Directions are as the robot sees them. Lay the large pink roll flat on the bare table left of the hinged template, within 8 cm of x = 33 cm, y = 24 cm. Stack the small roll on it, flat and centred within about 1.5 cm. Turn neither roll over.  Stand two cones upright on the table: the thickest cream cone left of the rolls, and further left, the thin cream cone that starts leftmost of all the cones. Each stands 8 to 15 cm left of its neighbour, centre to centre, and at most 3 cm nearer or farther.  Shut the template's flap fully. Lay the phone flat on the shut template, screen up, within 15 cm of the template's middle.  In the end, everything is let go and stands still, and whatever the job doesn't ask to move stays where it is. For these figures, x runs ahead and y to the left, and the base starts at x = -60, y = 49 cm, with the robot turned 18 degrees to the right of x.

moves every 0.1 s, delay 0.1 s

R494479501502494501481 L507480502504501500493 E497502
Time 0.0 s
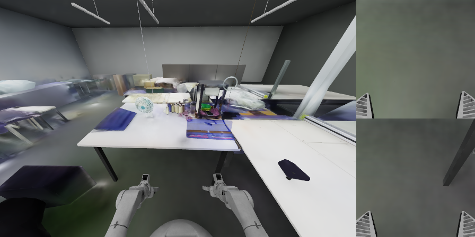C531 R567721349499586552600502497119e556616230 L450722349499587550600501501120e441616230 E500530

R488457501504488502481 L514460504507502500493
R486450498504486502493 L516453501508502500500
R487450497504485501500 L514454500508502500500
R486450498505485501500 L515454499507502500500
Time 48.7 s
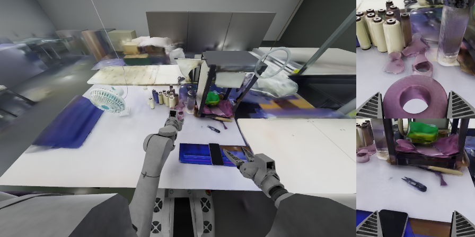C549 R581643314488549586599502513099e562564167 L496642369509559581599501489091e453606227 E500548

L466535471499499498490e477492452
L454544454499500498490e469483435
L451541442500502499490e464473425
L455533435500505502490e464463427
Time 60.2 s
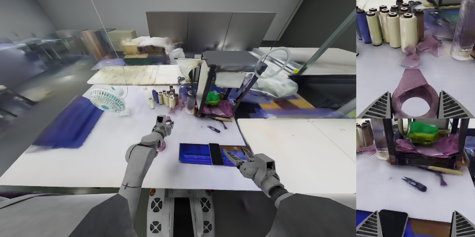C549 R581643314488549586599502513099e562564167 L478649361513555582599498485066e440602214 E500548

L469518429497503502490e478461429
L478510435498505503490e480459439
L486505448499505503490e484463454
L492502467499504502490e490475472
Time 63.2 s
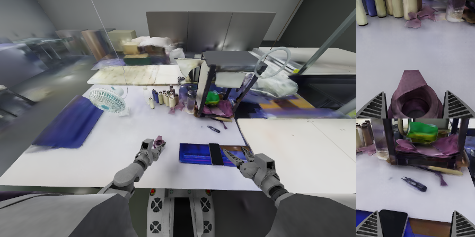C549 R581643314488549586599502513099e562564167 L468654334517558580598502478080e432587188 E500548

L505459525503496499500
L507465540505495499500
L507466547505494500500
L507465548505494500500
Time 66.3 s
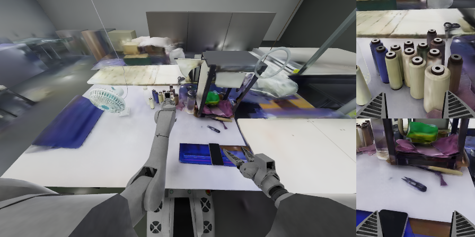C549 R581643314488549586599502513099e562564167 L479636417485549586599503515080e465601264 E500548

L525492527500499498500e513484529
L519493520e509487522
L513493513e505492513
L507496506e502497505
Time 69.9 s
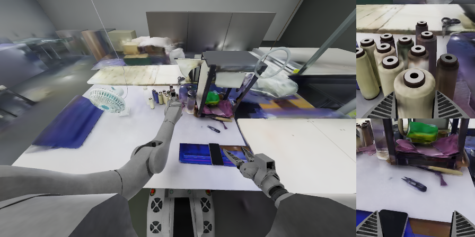C549 R581643314488549586599502513099e562564167 L485649434485549586599502516051e466593282 E500548

hold
L500487497
L501474493
L499469484
L494470476502501500490e487516478
L489473467503502500490e476521470
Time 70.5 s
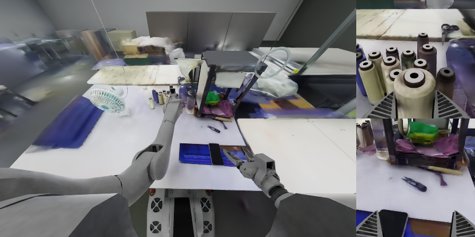C549 R581643314488549586599502513099e562564167 L486636429487547587599500515051e465596276 E500548

L476477461503502502490
L477477458503502501490
L482477458503503500490
L483477458503503500490e474512465
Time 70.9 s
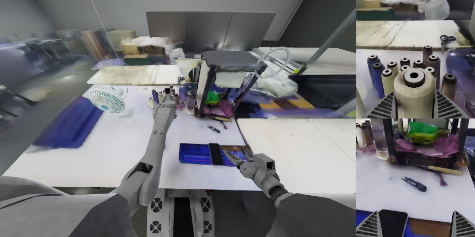C549 R581643314488549586599502513099e562564167 L477624413488542590599501512051e457603262 E500548

L483476458503503501490e473510467
L481475459503502502490
L484475459503503500490
L486475459503504500490
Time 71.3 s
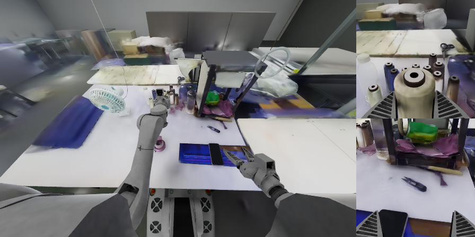C549 R581643314488549586599502513099e562564167 L470612397491537592600501509051e448607248 E500548

L484475459503503500490
L493487475
L500499491
L503502498
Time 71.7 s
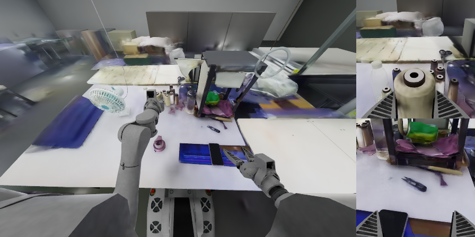C549 R581643314488549586599502513099e562564167 L465606387493534594600502507051e443607239 E500548

L503501499
L503501499
L503501499
L502500499
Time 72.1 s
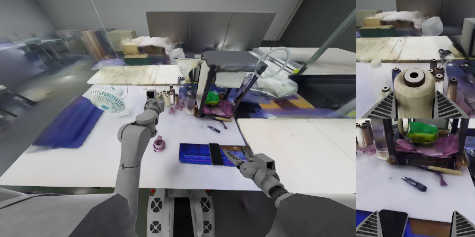C549 R581643314488549586599502513099e562564167 L466606387494535594600501506051e443607238 E500548

hold
hold
hold
L499504498e499500497
L495515492498500499490e497499486
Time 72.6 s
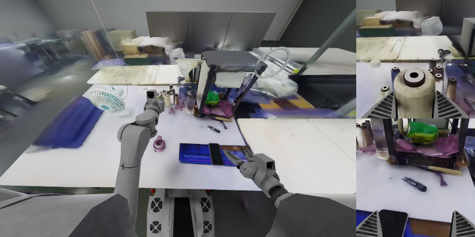C549 R581643314488549586599502513099e562564167 L466607386494535593600501506051e443607236 E500548

L488527484498500497490e495498470
L482538473497500496490e492494453
L476547462496500497490e489489441
L473550453496501497490e488481433
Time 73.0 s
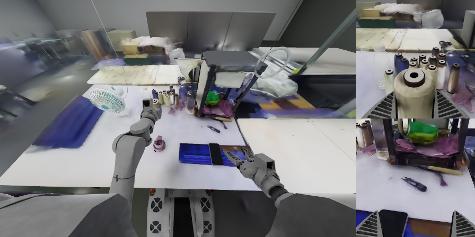C549 R581643314488549586599502513099e562564167 L459620377496539592600497506051e440604220 E500548

L471549444496501498490e487473428
L471545436496502500490e487464428
L473538432496504501490e487457431
L476531431495505502490e487451438
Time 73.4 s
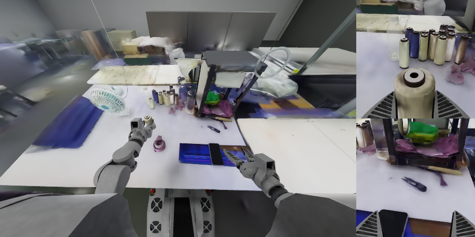C549 R581643314488549586599502513099e562564167 L446638353499543590600496503051e435591194 E500548

L481522434496506503490e488449447
L486515440496507503490e490450456
L491510449497506503490e492456466
L495505461498505503490e494465476
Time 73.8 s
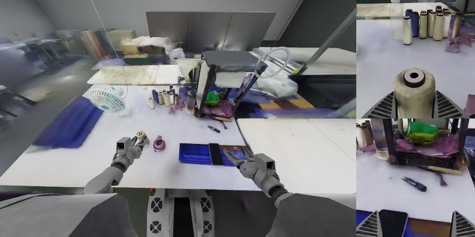C549 R581643314488549586599502513099e562564167 L440644330505548588600500494051e431574176 E500548

L497502476498504502490e496478486
L499501490e499491495
L500499499
hold
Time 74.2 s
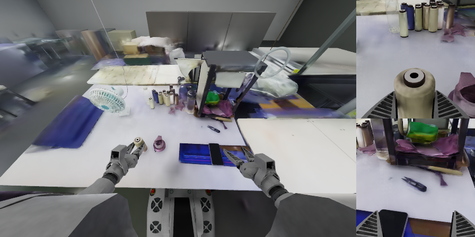C549 R581643314488549586599502513099e562564167 L439645323508550586600502490051e430567171 E500548

L500498501
L500498501
L500498501
L500498501
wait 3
L499504500e501502501
L499512500e502505502
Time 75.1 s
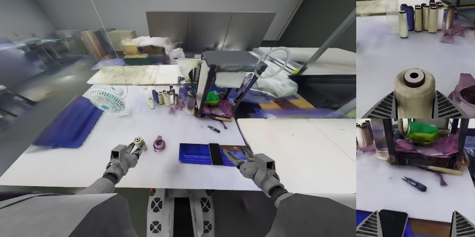C549 R581643314488549586599502513099e562564167 L439645324508549587600502490051e430567171 E500548

L500514500e502506503
L500508500e501504502
L500502501
hold
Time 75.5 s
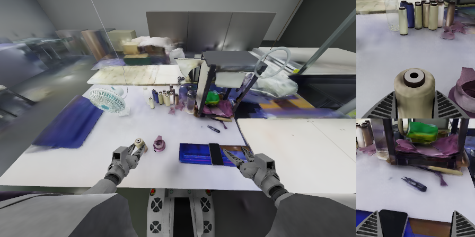C549 R581643314488549586599502513099e562564167 L439648324508549587600502490051e430569172 E500548

hold
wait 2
L500501499500500500516
L500501499500500500516
L500500500500500500515
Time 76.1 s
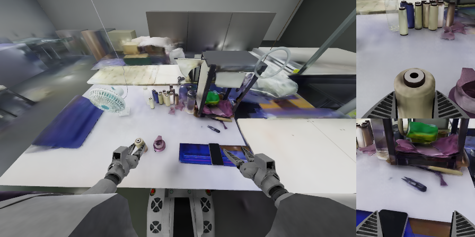C549 R581643314488549586599502513099e562564167 L439648324508549587600502490062e430569172 E500548

hold
hold
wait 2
L500480499
L500459498
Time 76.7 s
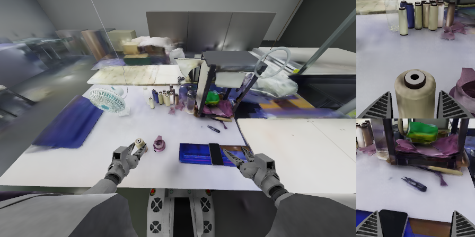C549 R581643314488549586599502513099e562564167 L439645324507549587599503490065e430569172 E500548

L500458511500499499500
L501465526501498499500
L499467539502498499500
L499468544503498499500
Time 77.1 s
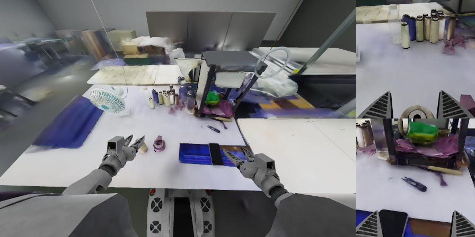C549 R581643314488549586599502513099e562564167 L439631332506549587600501492065e430573176 E500548

L499467546503498500500
L500467545503499500500
L500466546503499500500
L499466546503498500500
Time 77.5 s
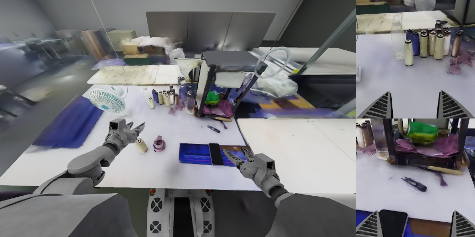C549 R581643314488549586599502513099e562564167 L439619349504547588600502494065e428588191 E500548

L500477529
L501489511
L501498501
hold
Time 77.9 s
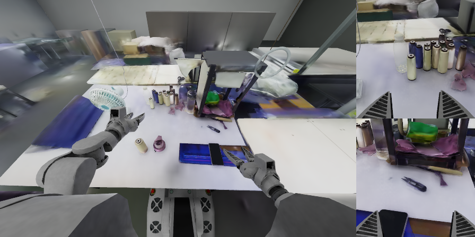C549 R581643314488549586599502513099e562564167 L438614357503544590600502496065e427595203 E500548

hold
L500502503e499501503
L495507512500499499500e500505511
L490515523500497498500e502511521
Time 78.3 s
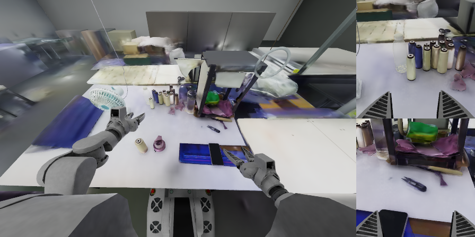C549 R581643314488549586599502513099e562564167 L437615358503545589600501496065e427597206 E500548

L487519536500496498500e504515532
L484522546500495499500e506517543
L486523555500495499500e507517550
L490522561500496498500e507514556
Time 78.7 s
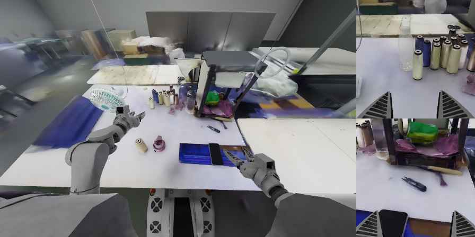C549 R581643314488549586599502513099e562564167 L433626375499547588600499502065e429602221 E500548

L493520565500497499500e507510561
L498516567500497500500e508506563
L505511567e508501563
L506505565500499501500e508496561
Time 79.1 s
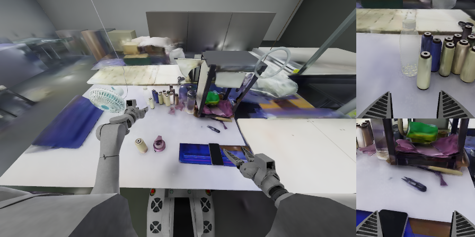C549 R581643314488549586599502513099e562564167 L432636400496548587600498505065e431605244 E500548

L508501559e507492557
L510496553500500502500e506490550
L508494543e505489541
L506492533501501502500e504490530
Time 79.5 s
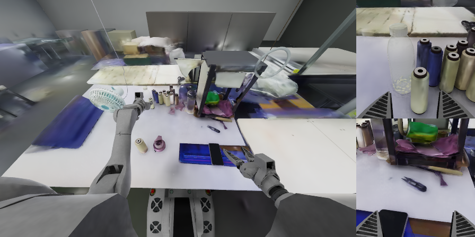C549 R581643314488549586599502513099e562564167 L436638420496550587600500505065e434602263 E500548

L503494520e503494518
L503496509e502497508
L502498503
L501498501
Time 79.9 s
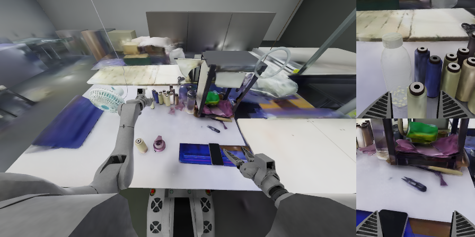C549 R581643314488549586599502513099e562564167 L436636425495549587600501505065e434600269 E500548

hold
hold
hold
L500504504e501499503
L499514512e501496509
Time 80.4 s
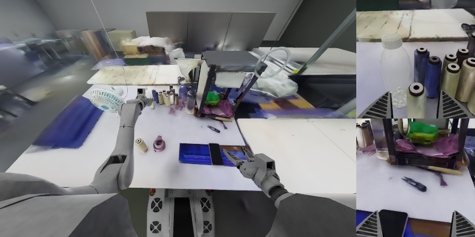C549 R581643314488549586599502513099e562564167 L436637426495549587600502504065e435600270 E500548

L499526519e500493515
L499531522e500491518
L499529519e500491518
L499519513e500493513
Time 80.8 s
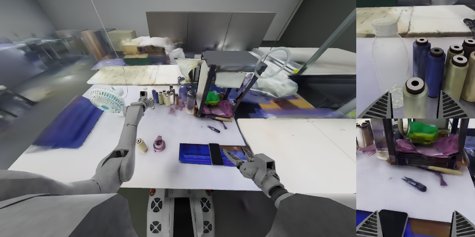C549 R581643314488549586599502513099e562564167 L437649433496549587600501504065e435598275 E500548

L498507506e500497506
L498500501
hold
hold
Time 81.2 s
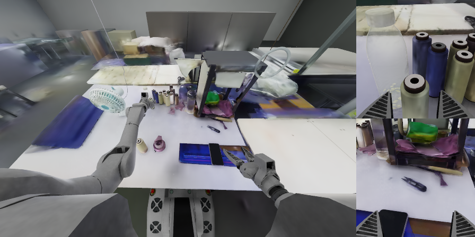C549 R581643314488549586599502513099e562564167 L436650435496549587600501504065e435597277 E500548

L499502499
L499502499
hold
L499501499499500500460
L499501500500500500460
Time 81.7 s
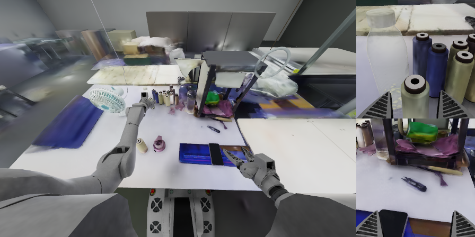C549 R581643314488549586599502513099e562564167 L436650435496549587600501504045e435597277 E500548

L499500500500500500460
L500499500500500500465
L500500500500500500465
L500500500500500500465
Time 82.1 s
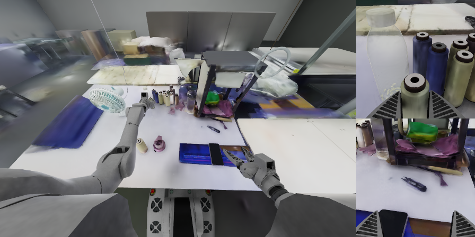C549 R581643314488549586599502513099e562564167 L436650435496549587600501504036e435597275 E500548

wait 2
L499486493
L498473485
L494469471502500500490
L491471460
L491475454502501500490
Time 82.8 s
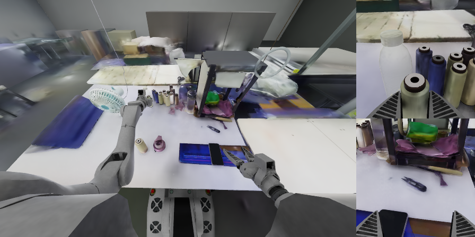C549 R581643314488549586599502513099e562564167 L434637425495547588600502505036e434601267 E500548

L493474454
L492474453502501500490
L493473454503501500490
L493474454
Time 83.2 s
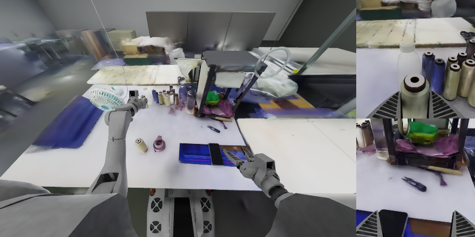C549 R581643314488549586599502513099e562564167 L430625407496543590600502504036e431604251 E500548

L494473454502501499490
L494472455503501499490
L494474454502501500490
L499486472
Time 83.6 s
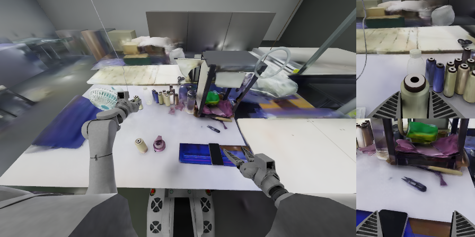C549 R581643314488549586599502513099e562564167 L425613389496540592600502504036e430605237 E500548

L503498491
L504501499
L503500500
L503500500
L503500500
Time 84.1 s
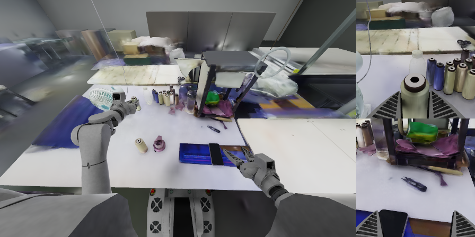C549 R581643314488549586599502513099e562564167 L426612386496540592600502503036e429605233 E500548

L502500500
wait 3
L500503497e499499495
L499512490500501499490e499498484
L495523481499501500490e499496469
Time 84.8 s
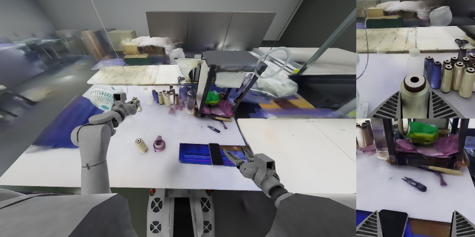C549 R581643314488549586599502513099e562564167 L426614385498540592600501502036e429604228 E500548

L495536469498501499490e499492456
L493543458497501499490e499486444
L490548447497501499490e499479436
L489547439497501499490e499470432
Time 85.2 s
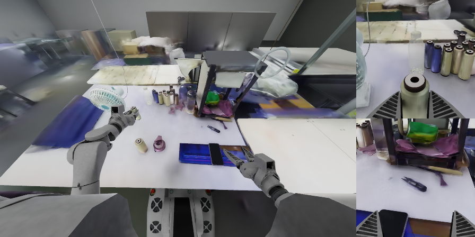C549 R581643314488549586599502513099e562564167 L423628370500542591600500500036e429598210 E500548

L486544431496500500490e498462432
L485537427496500500490e498456436
L484530427496500501490e499451442
L483522430496500501490e499449450
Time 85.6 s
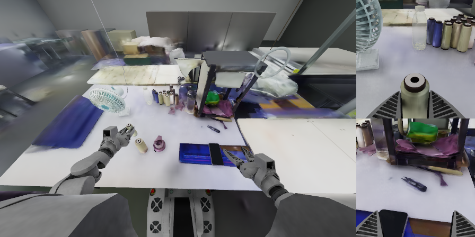C549 R581643314488549586599502513099e562564167 L418642342500546589600500500036e428583186 E500548

L484515436497500501490e499451459
L486509446497500502490e500456468
L490504459e500465478
L494501475e500478487
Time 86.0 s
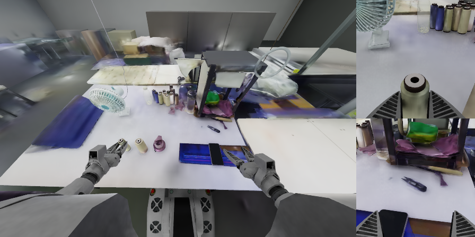C549 R581643314488549586599502513099e562564167 L413646321500549587600501500036e428567172 E500548

L497500489e501491495
L498500497
hold
L499499500
